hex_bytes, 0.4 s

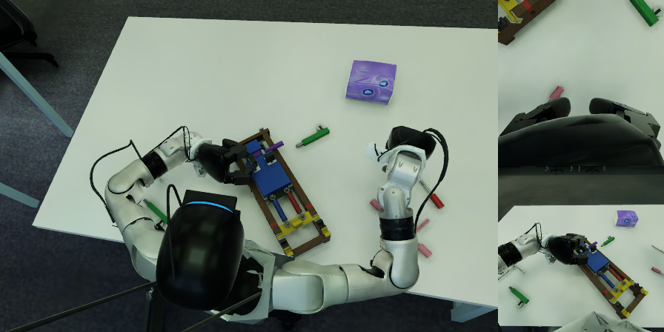R 205 761 377, -29 95 6, 22 1 98, 19, tips -28 72 128, -28 100 122, -56 44 53. L -106 794 419, 74 59 34, 43 -2 -90, 22, tips 23 68 122, 28 102 123, 53 40 49. Camera 902, -12 88 45, 99 14 0

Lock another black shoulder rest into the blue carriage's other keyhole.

800800800800800800B948008008008008008008008008007D0808823800800800FFF800800800800800800800800800
